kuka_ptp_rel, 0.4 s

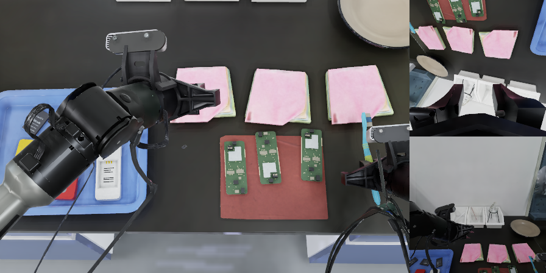R joints -10 74 -26 26 21 -38, 263 -307 67, 49 7 -87, -11 99 2, 11. L joints -42 86 -80 8 50 -43, 315 38 268, 56 -35 -75, 15 94 -32, 40. Camera 5 -2 854, 38 1 -93, 0 -100 -1

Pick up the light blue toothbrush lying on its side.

R: PTP_REL {A1 4.25, A2 3.07, A3 -9.66, A4 0.78, A5 7.19, A6 14.03}
R: GRIP(0.0)
L: PTP_REL {A1 -6.19, A2 1.16, A3 2.93, A4 12.29, A5 -0.11, A6 -3.96}
L: GRIP(40.0)
